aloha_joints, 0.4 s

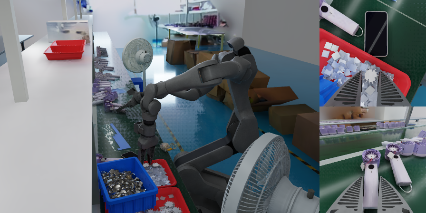R joints -50 -16 20 -77 2 -42 10, 585 -536 26, 82 -22 -53, -27 -96 -1, 42. L joints -45 60 135 -103 -74 55 -21, 345 303 44, 8 -11 -99, -77 -64 1, 43. Base. Camera 285 1575 816, -1 -94 -34, -100 1 0
[-0.777, 1.048, 2.352, -1.799, -1.297, 0.952, -0.372, 0.36, -0.881, -0.272, 0.353, -1.339, 0.037, -0.739, 0.173, 0.35, 0.000, 0.000, 0.000]

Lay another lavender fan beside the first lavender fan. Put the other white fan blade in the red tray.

[-0.777, 1.048, 2.352, -1.799, -1.296, 0.952, -0.372, 0.45, -0.881, -0.272, 0.351, -1.339, 0.034, -0.734, 0.172, 0.49, 0.000, 0.000, 0.000]
